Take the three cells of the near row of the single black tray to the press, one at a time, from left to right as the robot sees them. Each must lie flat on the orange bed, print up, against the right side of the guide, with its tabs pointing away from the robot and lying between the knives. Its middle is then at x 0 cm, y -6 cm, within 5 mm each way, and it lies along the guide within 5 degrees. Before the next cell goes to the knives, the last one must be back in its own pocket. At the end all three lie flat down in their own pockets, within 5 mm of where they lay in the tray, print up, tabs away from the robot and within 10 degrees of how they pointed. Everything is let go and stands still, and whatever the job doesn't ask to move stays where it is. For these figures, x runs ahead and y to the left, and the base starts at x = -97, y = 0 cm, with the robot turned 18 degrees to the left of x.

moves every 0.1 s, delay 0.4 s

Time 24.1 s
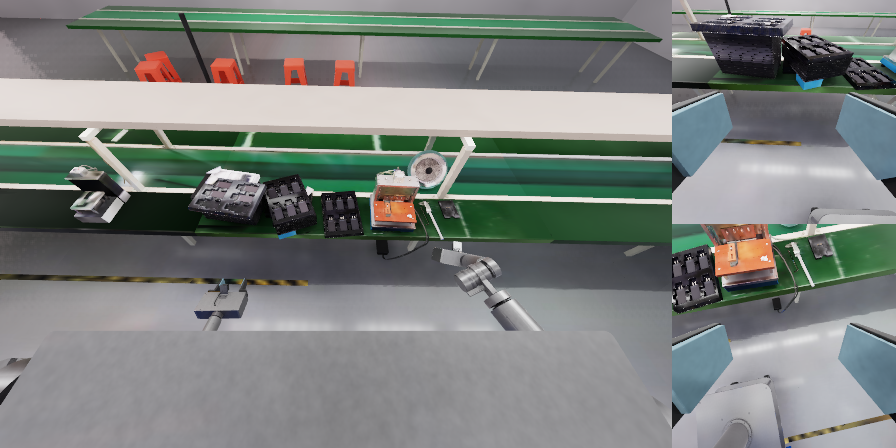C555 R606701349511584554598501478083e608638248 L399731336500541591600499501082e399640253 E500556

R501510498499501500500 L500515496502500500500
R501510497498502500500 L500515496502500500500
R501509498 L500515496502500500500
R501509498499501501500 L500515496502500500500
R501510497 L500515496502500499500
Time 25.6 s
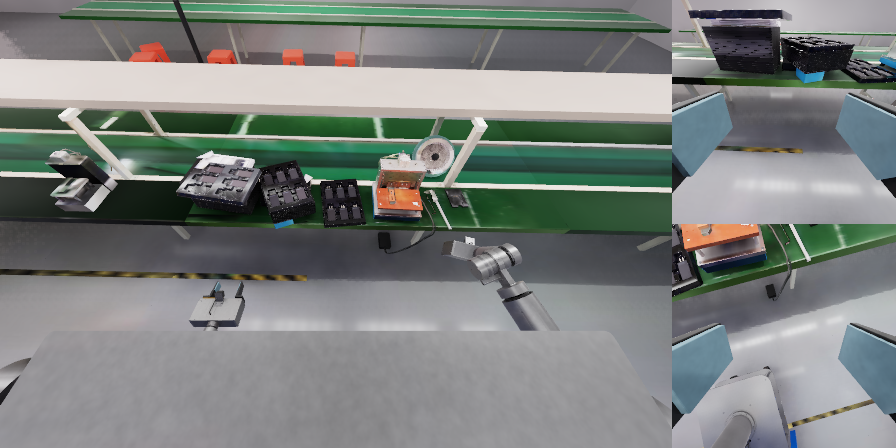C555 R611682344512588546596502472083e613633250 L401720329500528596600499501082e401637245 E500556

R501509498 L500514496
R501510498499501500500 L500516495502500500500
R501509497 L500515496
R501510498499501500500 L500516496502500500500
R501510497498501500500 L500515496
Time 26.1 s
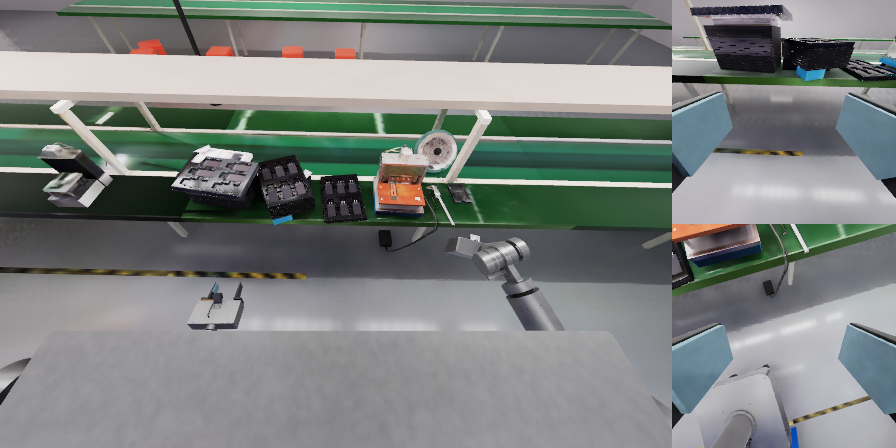C556 R611679340513589544595501470083e612635249 L400719324499524597600499501082e400640241 E500556

R501509498499501501500 L500516496502500500500
R501509498499501501500 L500514497
R501510498499501500500 L500516496502500499500
R501509498 L500514496e497520493
R501510498499501500500 L500515496502500500500e497521491
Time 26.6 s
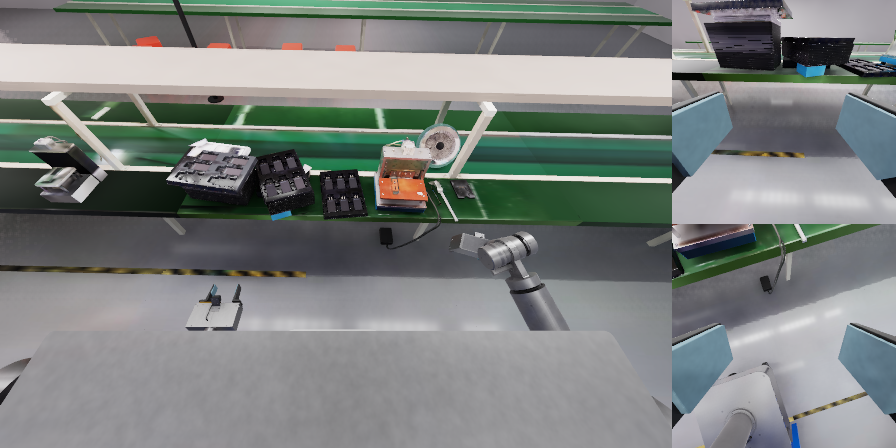C555 R611671342513590541595501468083e612631255 L400713326500519598600500501082e400637242 E500556

R502510497498502500500 L499515495
R501509499 L499516496502500500500
R501509498499501501500 L500514496
R501510498 L500516496502500500500
R501509498499501500500 L500514497
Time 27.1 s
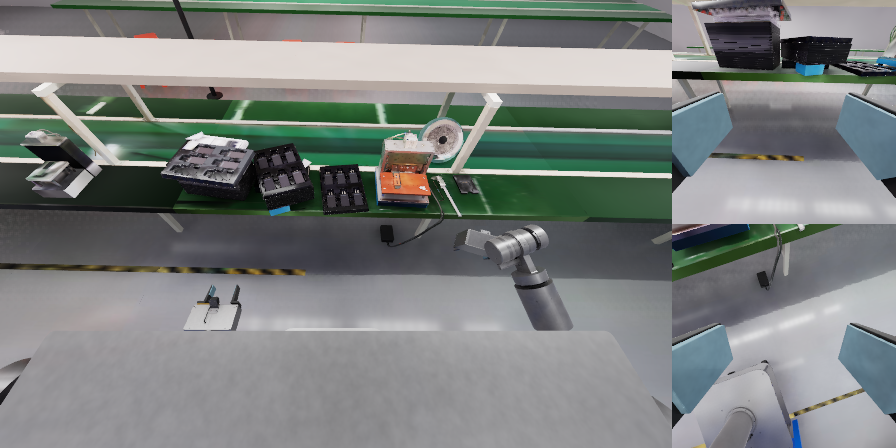C555 R608666340515591538594500465083e607630258 L396710325501516599600499499082e394637241 E500556

R501510498 L501516497502500500500e498521493
R501509498499501501500 L500515496503500500500e498522491
R501510498499502501500 L501515496e497522487
R501509498 L499514496501499500500e499519490
R501508498499501500500 L498513496502499500500
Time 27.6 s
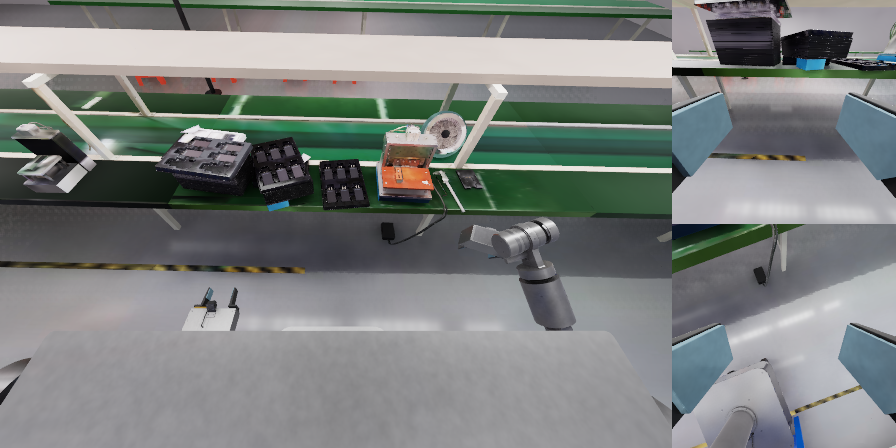C556 R614662337514592536593500465083e613631260 L401710318500512599600499500082e400639236 E500556

R501508499 L500512497
R500506500499501500500 L500511497501500500500
R501505499e497510507 L501509499e504513508
R501506499 L500510498501500499500e502513504
R500505498 L500508499502500499500
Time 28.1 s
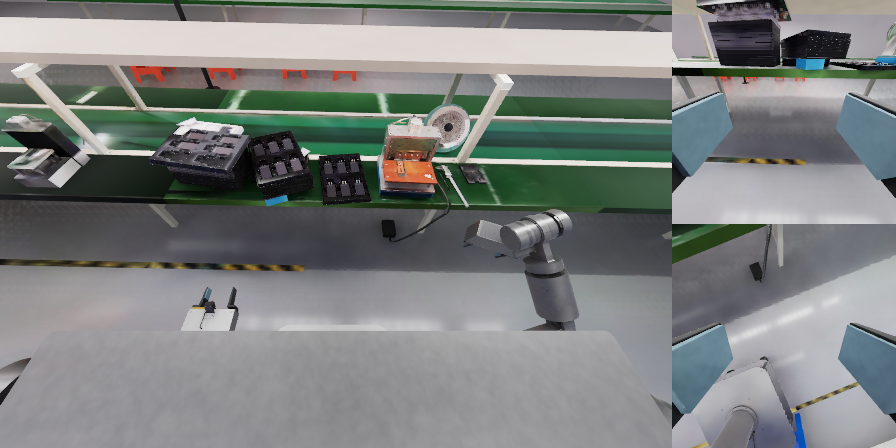C555 R613655337515593534592499462083e611628265 L399706318500509600600500500082e398636237 E500556

R500505500499501500500 L500508499
R500505500 L500507499
R500503500 L500506498
R500503499 L500505499501500500500
R500504499 L499505499
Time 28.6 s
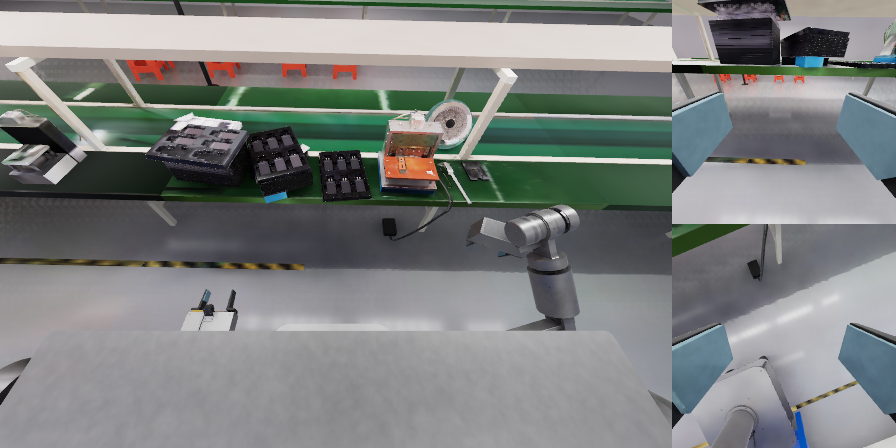C555 R616647337515594532592499460083e612622268 L401699319501505600600499499082e402632241 E500556

R500503500 L499505499
R501502499499500501500 L500504499501500500500
R501503500 L500504499
R500503500 L500504499
R500502499 L500504500
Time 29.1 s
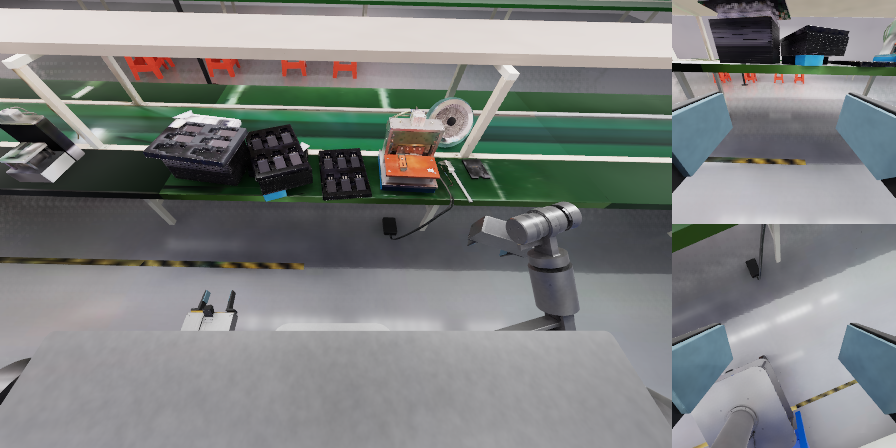C555 R615650335515594531592498460083e611625268 L400702317500505600600499500082e401636239 E500556

R500502500 L500504500501500500500
R500503500 L499504499
R500502500500501500500 L500503499
R500502500 L500504500501499500500
R500502499 L499503500
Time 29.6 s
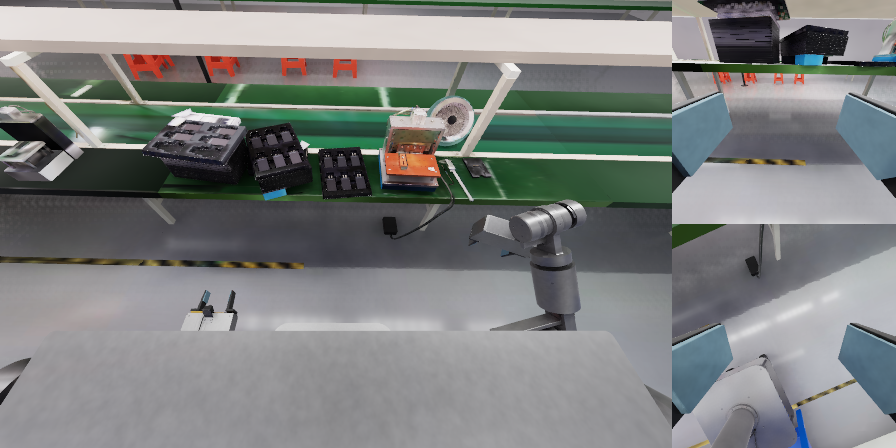C555 R614648335514594531592499460083e610624269 L400701316500504600600499500082e401635239 E500556

R500503500 L499505499
L500504499
R500502500499500500500 L500503499
R500502500 L500503499
hold
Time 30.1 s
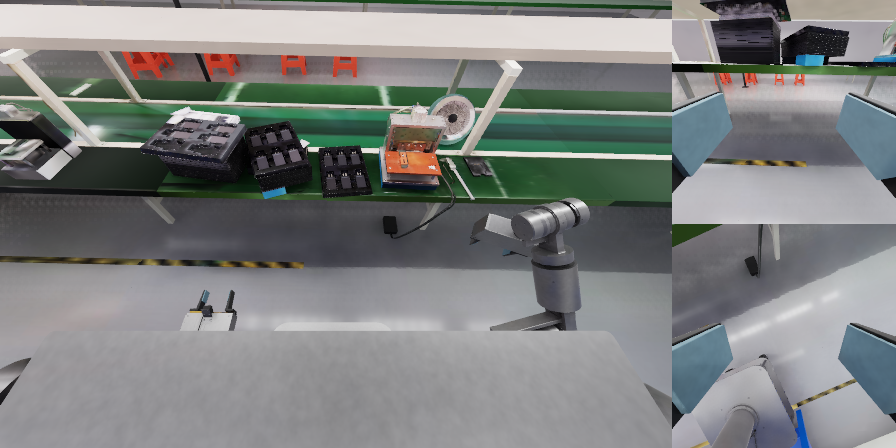C555 R612647338515594530591499458083e607624273 L397700323501503600600499499082e397635246 E500556

hold
hold
hold
B505501503
B510502507
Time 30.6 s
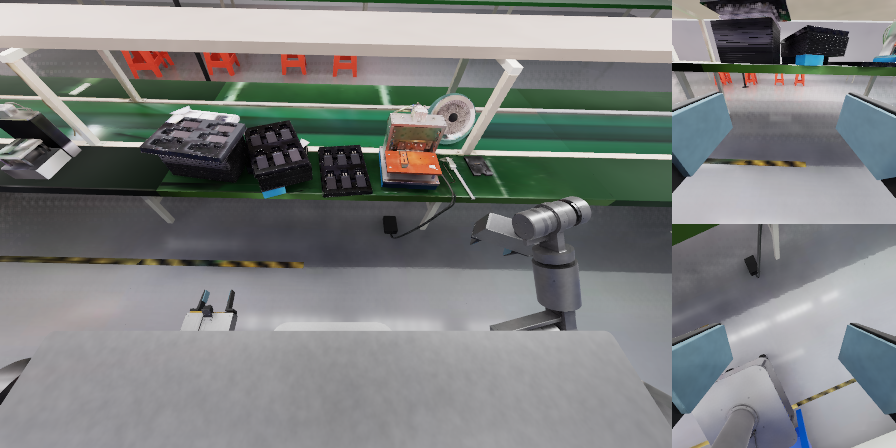C555 R612646338515594530591499458083e607623274 L397699323501502600600499499082e397635247 E500556

B514503509
B517505511
B518505512
B518506512
B518506512
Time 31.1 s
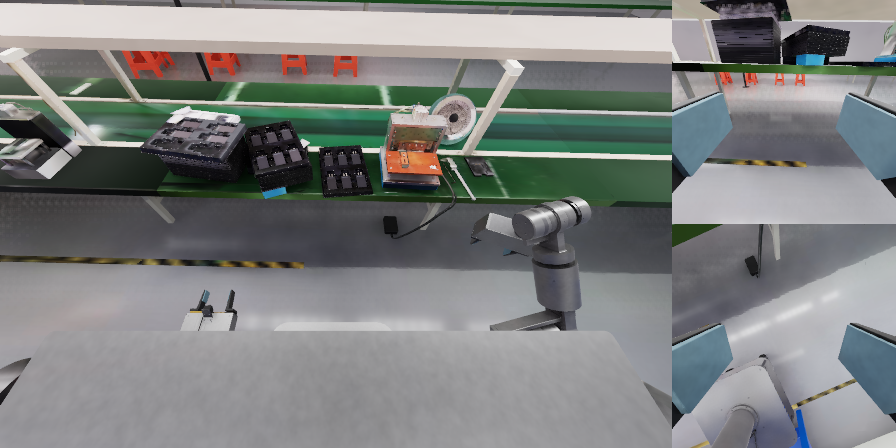C554 R615645338515594530591499459083e610622273 L400698320500502600600499500082e401633243 E500556

B518506512
B518505512
B518505512
B518505512
B518506512
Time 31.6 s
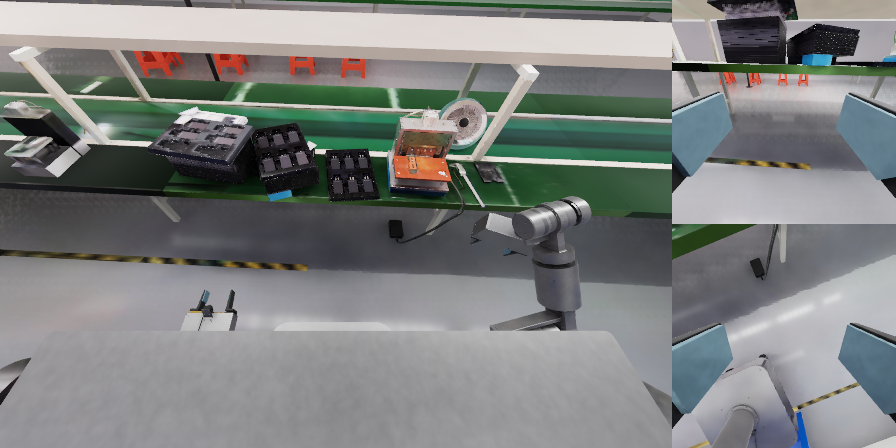C556 R617650332514594530592499461083e613627268 L402703310498502600600499502082e404639234 E500556

B518506512
B519506512
B519505512
B519505512
B518505512
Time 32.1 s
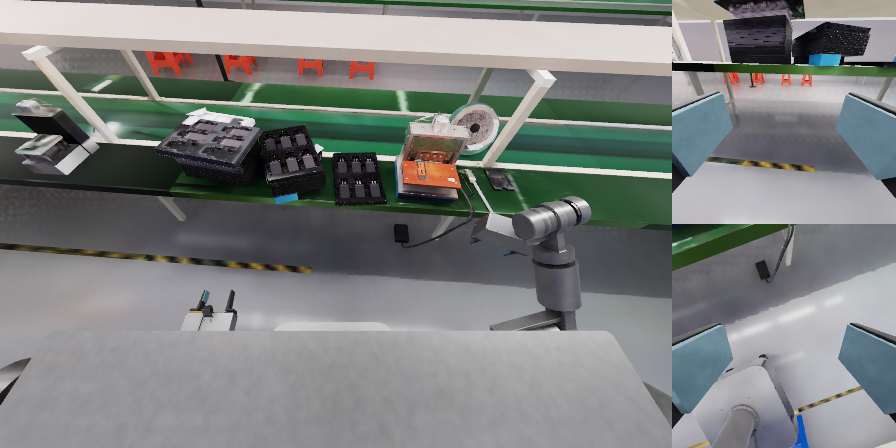C555 R610650335515594530592499460083e607628271 L396704315499502600600499501082e397639239 E500556

B518506512
B518506512
B518506512
B518506512
B518505512
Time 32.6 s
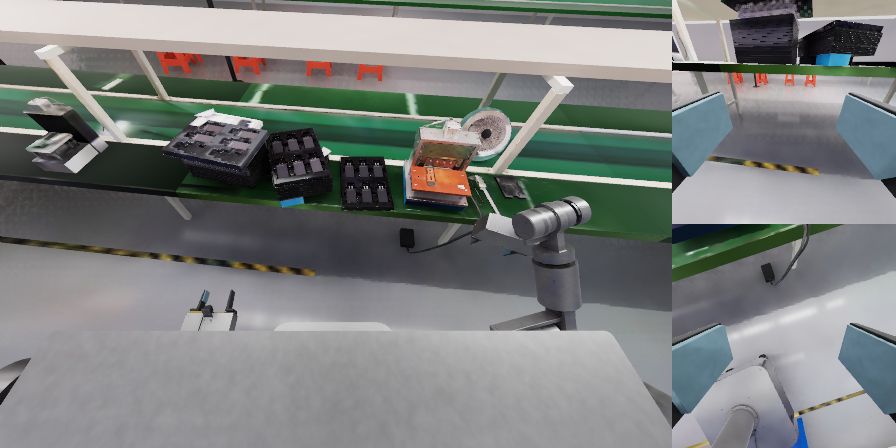C555 R610647336515594530591499459083e606624271 L395700319500502600600499500082e396636242 E500556

B518505512
B518505512
B519505512
B519506512
B519506512
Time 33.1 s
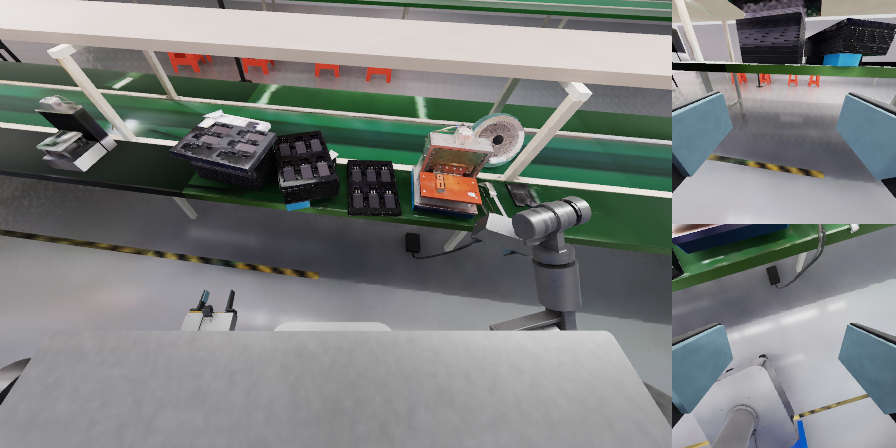C555 R616647335515594530592499460083e613624271 L402700315499502600600499501082e403636239 E500556

B518506512
B518505512
B518505512
B518505512
B518505512
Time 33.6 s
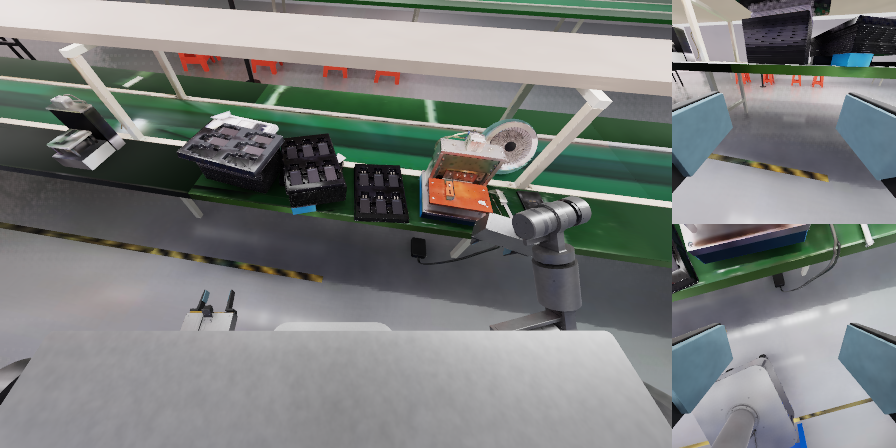C555 R616646337515594530591499459083e611623273 L401699320500502600600499500082e401634243 E500556

B518506512
B518506512
B519506512
B519505512
B519505512
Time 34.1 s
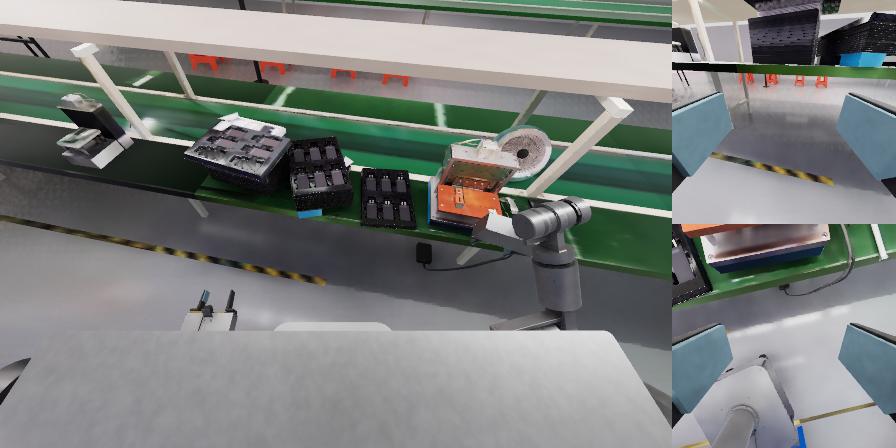C556 R615647335515594530591499460083e611625271 L400701316499502600600499501082e402636240 E500556

B518505513
B518506513
B518506512
B518506512
B519505512
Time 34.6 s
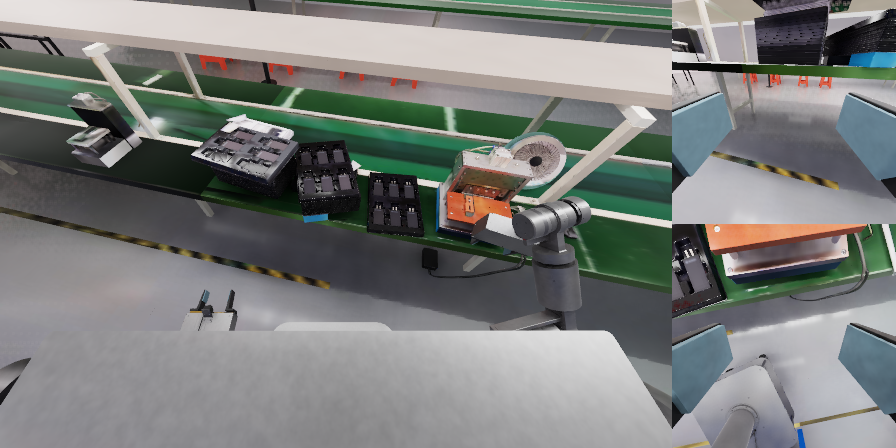C554 R615645338515594530592499460083e612623274 L401698319499502600600499501082e402634242 E500556

B519505512
B519505512
B518505512
B518505512
B518505512
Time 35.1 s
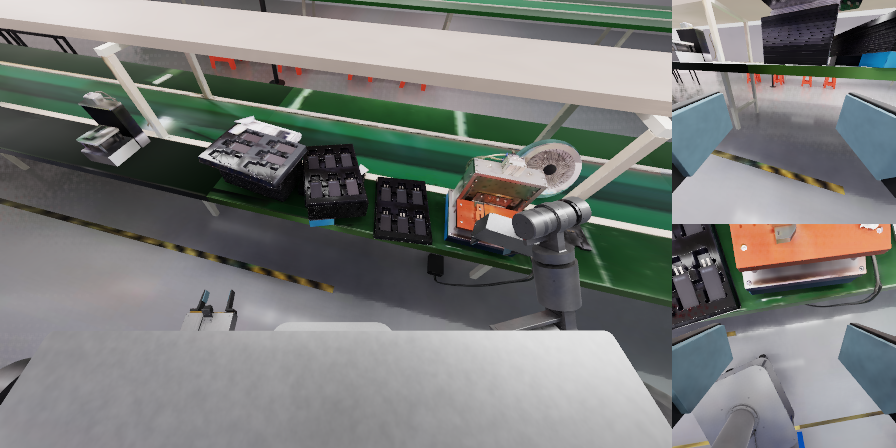C555 R611648339515594530591499459083e607625275 L397701321500502600600499500082e397637245 E500556

B518506512
B519506512
B519506512
B519505512
B519505512
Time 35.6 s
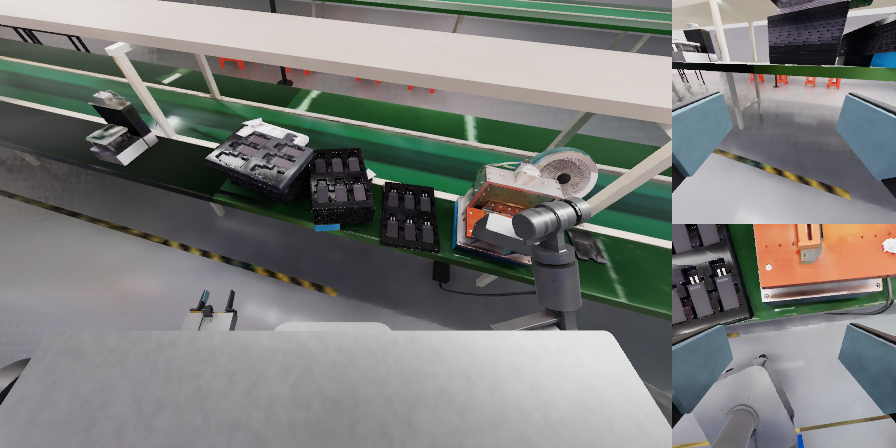C555 R614646336515594530592499460083e610623272 L399699316499502600600499501082e401635240 E500556

B518505512
B518505512
B518505512
B518505512
B519506512
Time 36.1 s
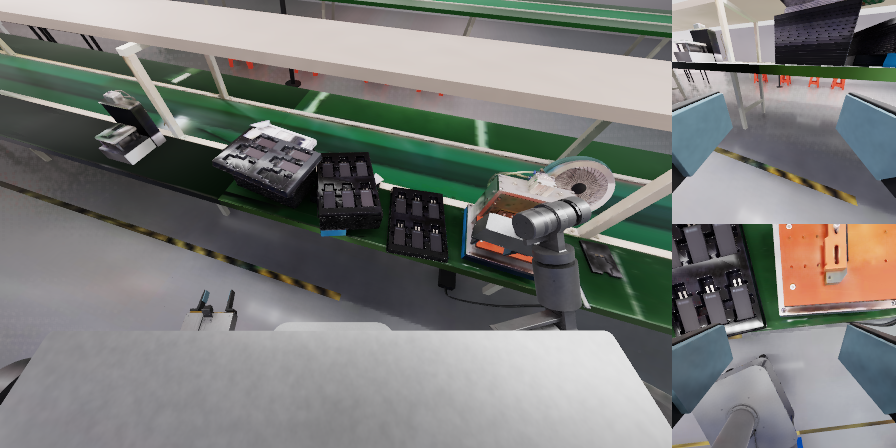C555 R613647335515594530591499459083e609624271 L398700317500502600600499500082e399636240 E500556

B519506512
B519506512
B519505512
B518505512
B518505512
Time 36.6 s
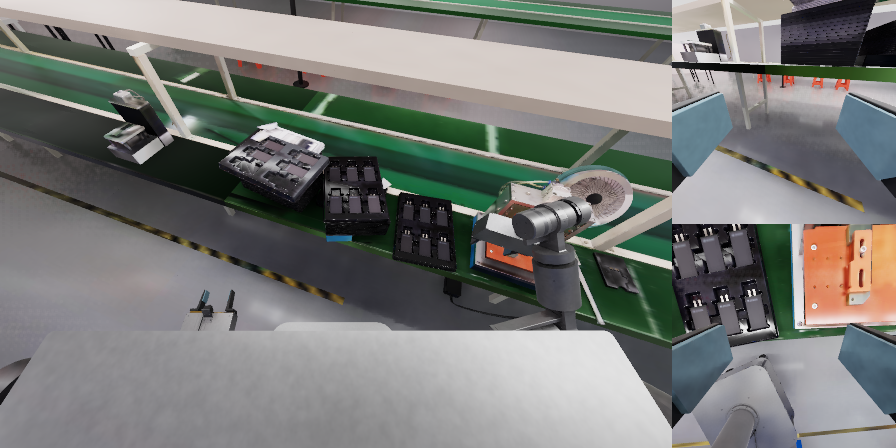C555 R615648337515594530591499459083e611626273 L400702319500502600600499500082e401637242 E500556

B518505512
B518505512
B519505513
B519505512
B519506512
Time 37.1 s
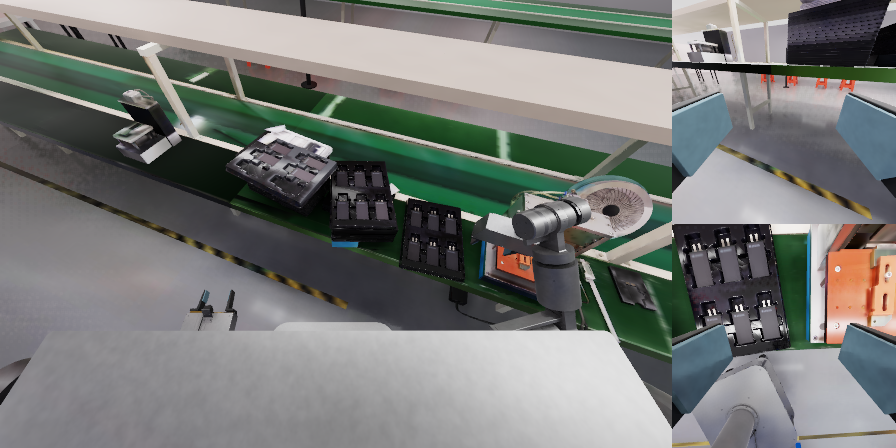C555 R614648335515594530591499459083e610625271 L399701317500502600600499500082e400637241 E500556

B519506513
B518506512
B518505512
B518505512
B518505512
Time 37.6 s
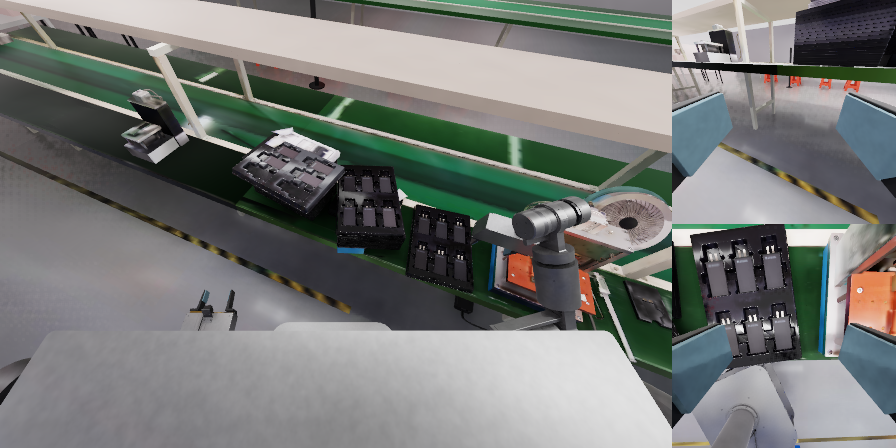C555 R615647336514594530592499460083e611625272 L400700316499502600600499501082e402636240 E500556

B519505512
B519505512
B519505512
B519505512
B518505512
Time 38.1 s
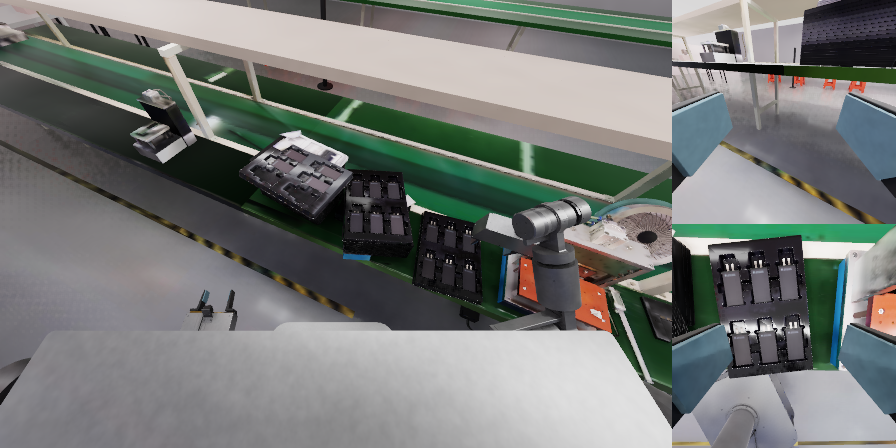C555 R615648334515594530591499459083e611625270 L400701317500502600600499500082e401637241 E500556

B518505512
B518505512
B519505512
B519505512
B519505512
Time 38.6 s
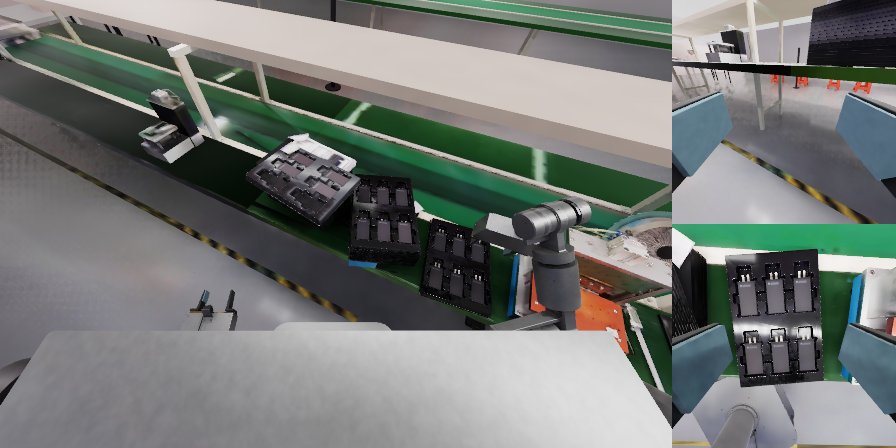C555 R612649336515594530591499460083e608626272 L397702318499502600600499501082e399638241 E500556

B519506512
B519506512
B518506512
B518505512
B518505512
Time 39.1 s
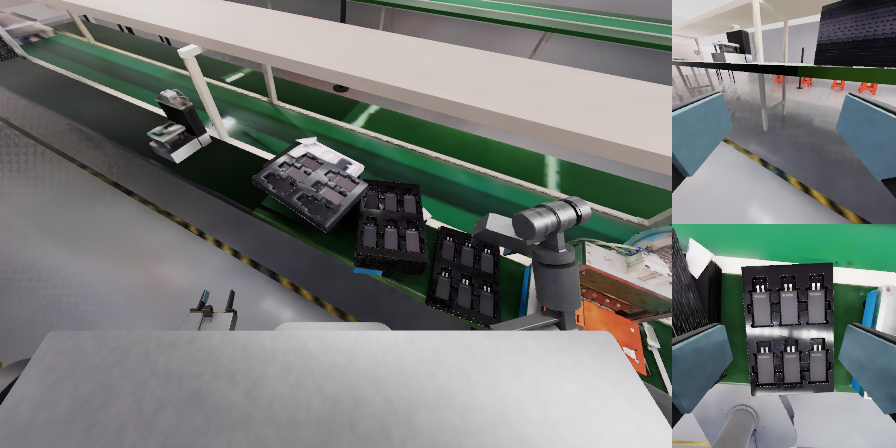C555 R615648335515594530592499460083e612625271 L401701315499502600600499501082e402636239 E500556

B514503509
B509502505
B505502503
hold
hold
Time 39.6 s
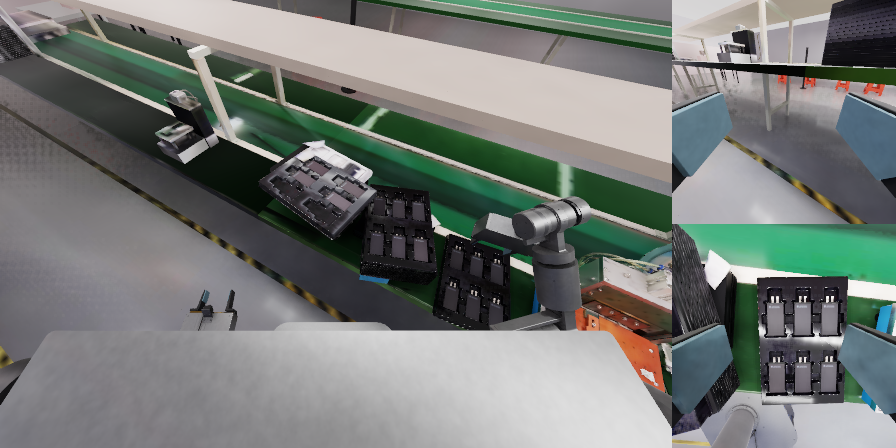C555 R615646338514594530592499460083e611623273 L400699318499502600600499501082e402635241 E500556

hold
hold
hold
E165472
E165472
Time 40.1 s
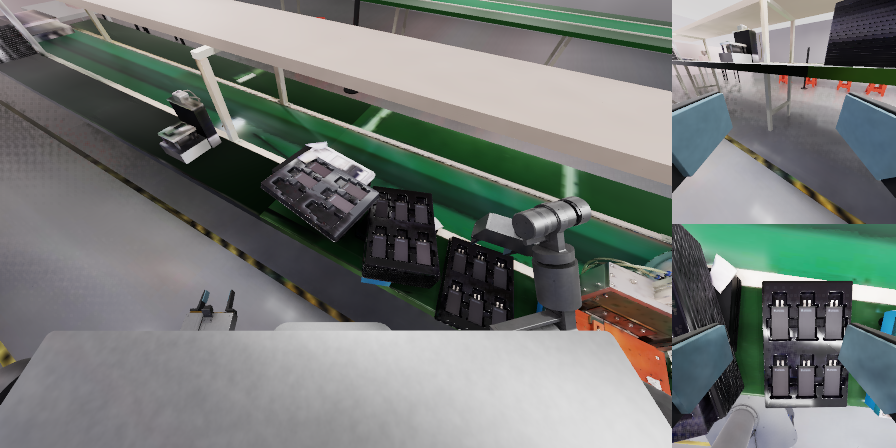C555 R616647333515594530591499459083e612625269 L402701315500502600600499500082e403636239 E492555

E211490
E282499
E353499
E425500
E482500
hold
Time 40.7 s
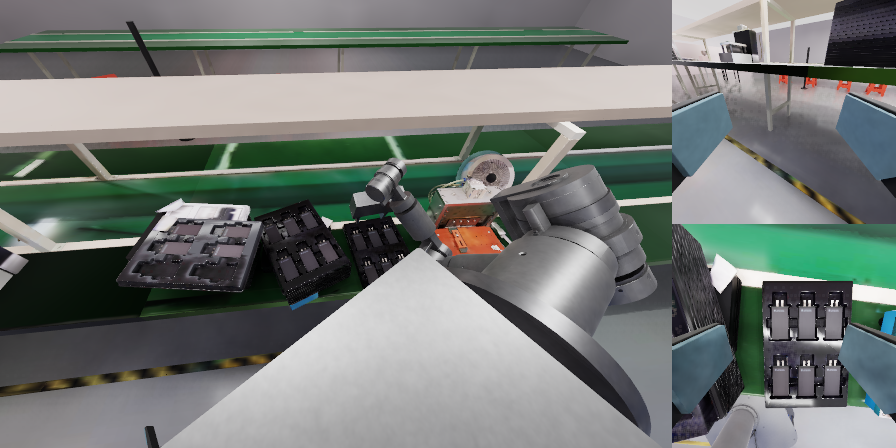C550 R534652384493594533597499525083e571629331 L377705237438502578578499562082e425641177 E457550

hold
R502504502501502500500e504502499
R506514506504506500500e514507496
R511525510509510501500e528512493
R517533511512511502500e541514490
R522537507514509503500e550514487
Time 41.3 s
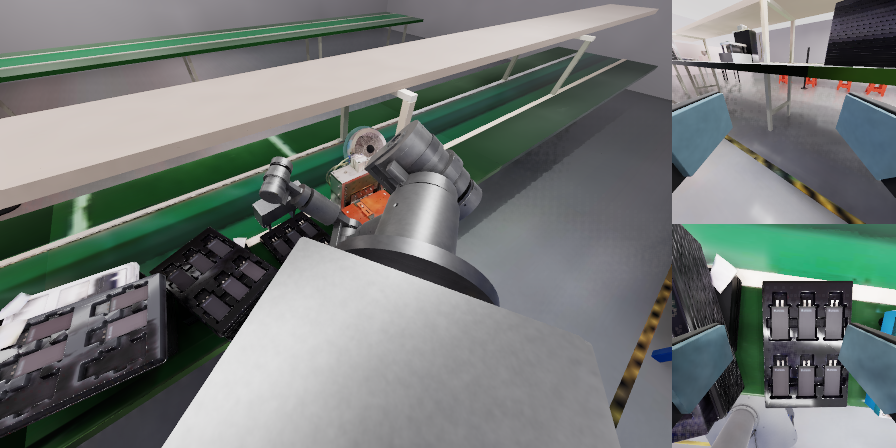C550 R456651378478594526574499567083e516630348 L388704174408502539539499592082e458640145 E433550

R523537500516506505500e557511484
R523537488515501506500e560506483
R521535474511495507500e561501483
R519533461507491507500e558496483
R518529452504489507500e552492484
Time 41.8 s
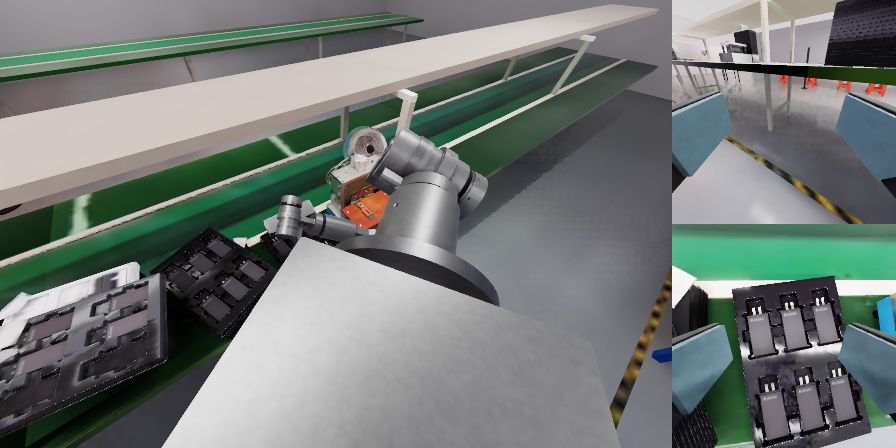C550 R463667382477583551586492551083e536634343 L388704174408502539539499592082e458640145 E433550

R517524448500488506500e545490487
R515518455497489504500e533490491
R510512472498493502500e519494495
R505505490e506498498
R501501498
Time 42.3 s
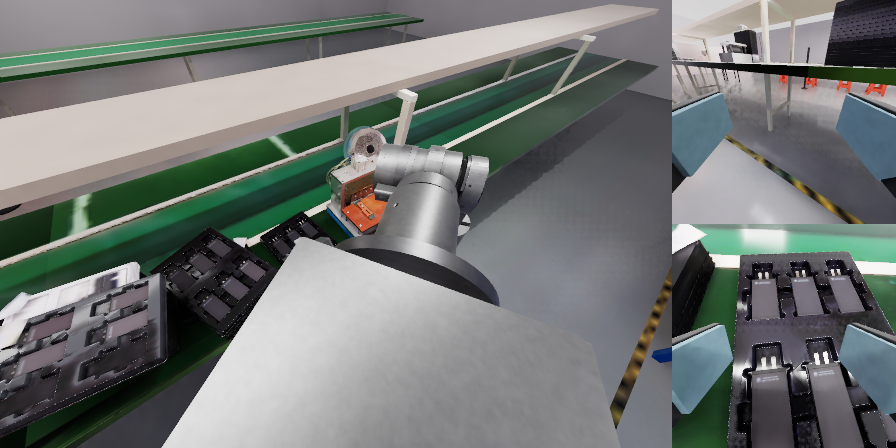C550 R472682361456571555578499563083e563633335 L388704174408502539539499592082e458640145 E433550

R500500500
hold
hold
R500502500500500500464
R500504501500500500464
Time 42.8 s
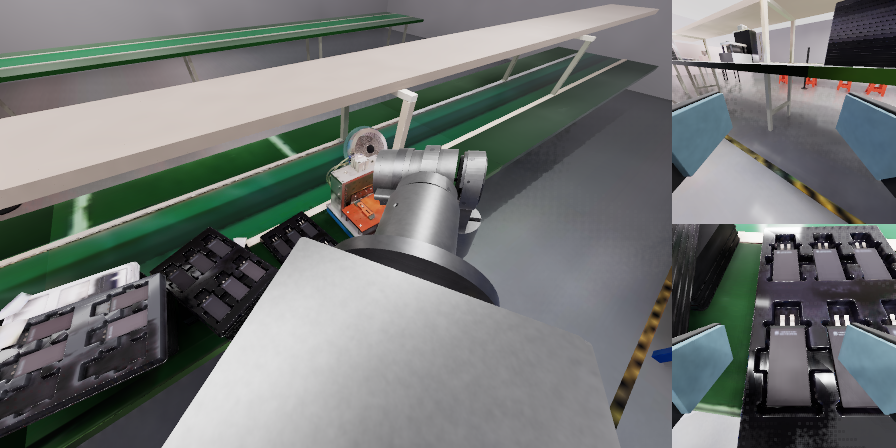C550 R474685354452571551574501568083e570630333 L388704174408502539539499592082e458640145 E433550

R500503502500500500479
R500503502500500500495
R500503501
R500502501
hold
R500502501
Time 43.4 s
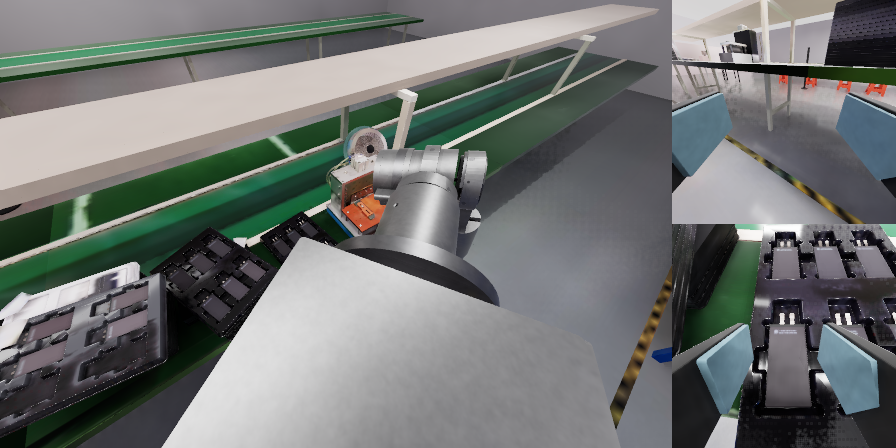C550 R474687354452571551573501568049e570630333 L388704174408502539539499592082e458640145 E433550

R500503501
R500503502501501500500
R500502502
R500502501
R500503501
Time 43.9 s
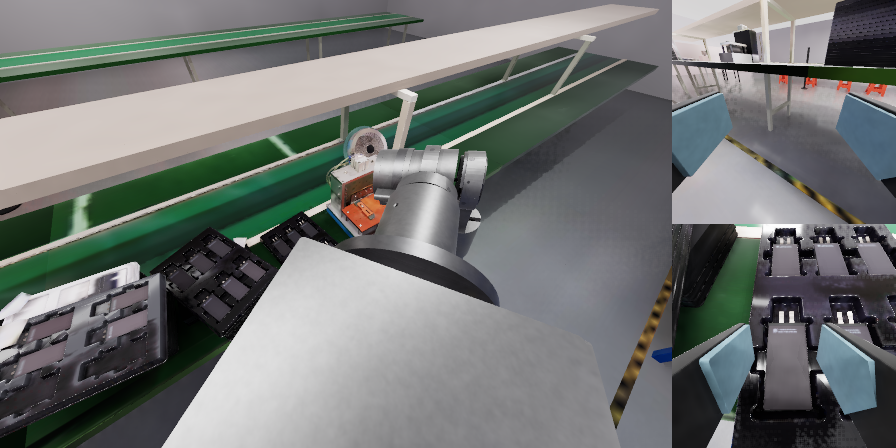C550 R474688355452571551573501568048e570630333 L388704174408502539539499592082e458640145 E433550

R500503502
hold
hold
hold
hold
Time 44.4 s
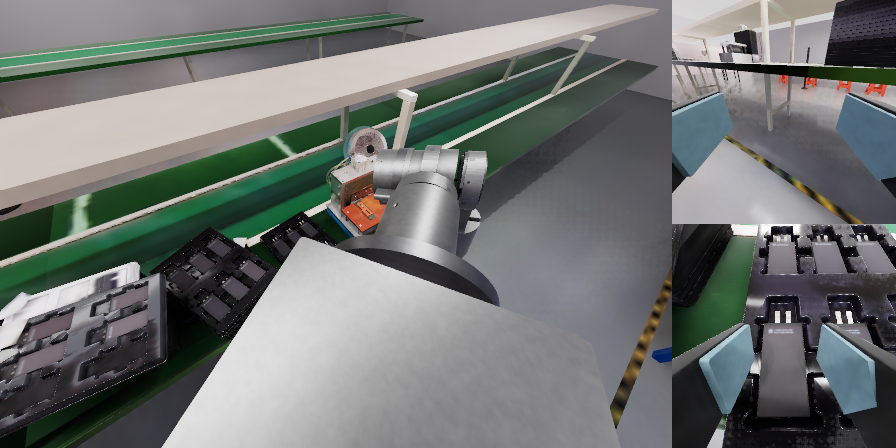C550 R475689356452571552574500567048e570630334 L388704174408502539539499592082e458640145 E433550

hold
R499504499
R499507498
R499508497
R499509497
R499505498
R500502500
R500502500
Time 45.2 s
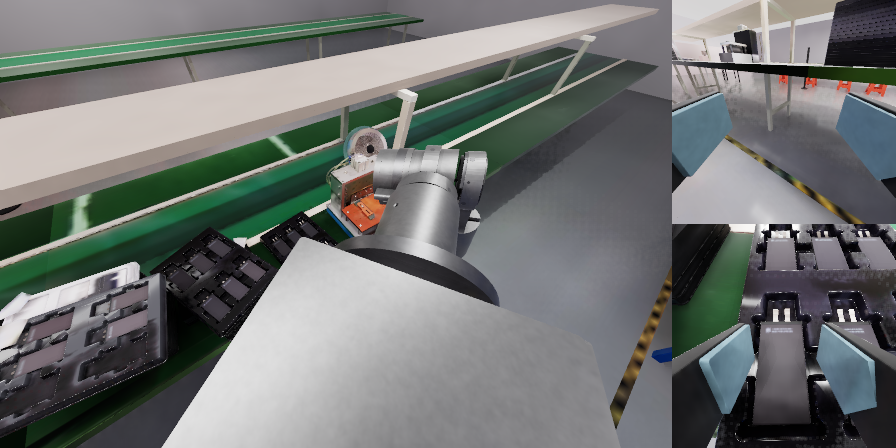C550 R475691356452571553574500567048e570631334 L388704174408502539539499592082e458640145 E433550

R500503500
R500503500
R500502500500499501487
R500501500500499501487
R500501500500500500494
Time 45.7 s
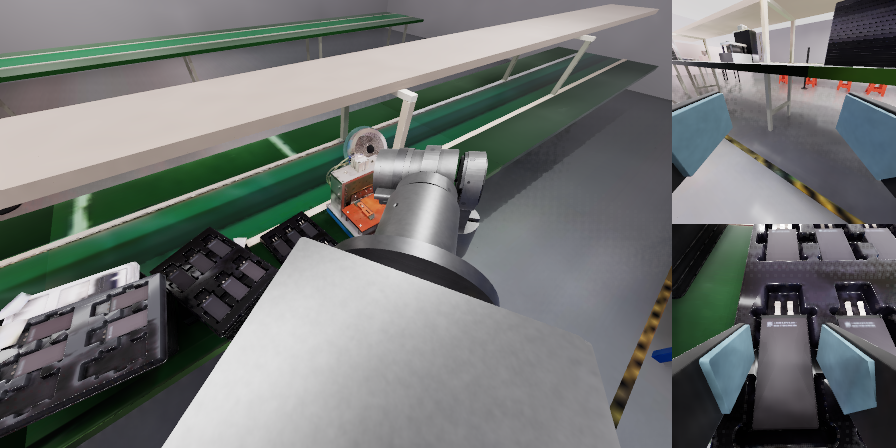C550 R474693356452571553574500567048e569631333 L388704174408502539539499592082e458640145 E433550

R500500500500500499495
R500500500500500500495
R501500500500500500505
R504499502
R502493501
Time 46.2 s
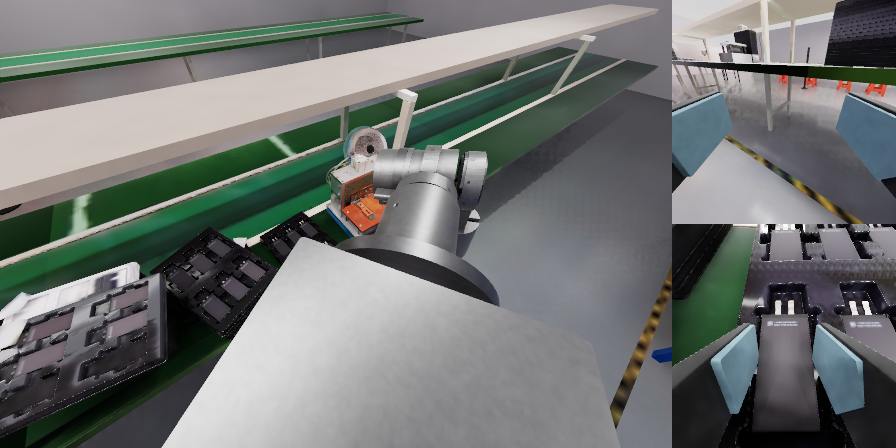C550 R474693355451570552574501568041e569631333 L388704174408502539539499592082e458640145 E433550

R501489500
R500488500
R500488501
R499493501
hold
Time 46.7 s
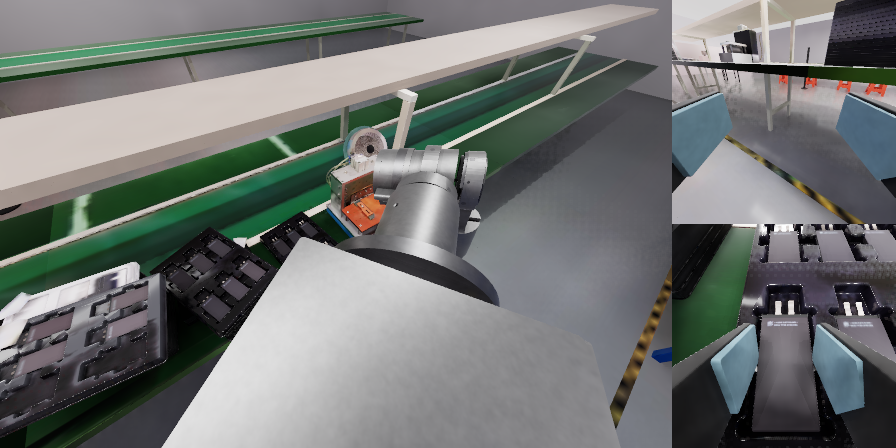C550 R474690355451570552573501568041e570630333 L388704174408502539539499592082e458640145 E433550

hold
hold
R502500501499501500500e502500498
R509499504498502502500e511497495
R517496510496504504500e523491491
